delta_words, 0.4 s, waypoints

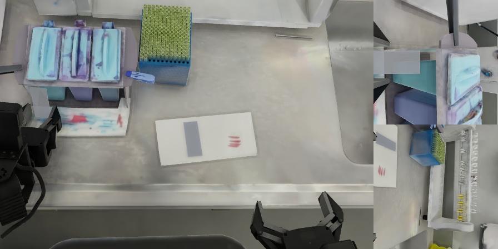R 229 719 142, -14 25 96, 99 0 15, 107. L -225 825 313, 5 50 86, 100 -2 -5, 45. Camera 850, 7 94 34, 100 -8 0

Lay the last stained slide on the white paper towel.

L right 2 tipaway 0 close 23
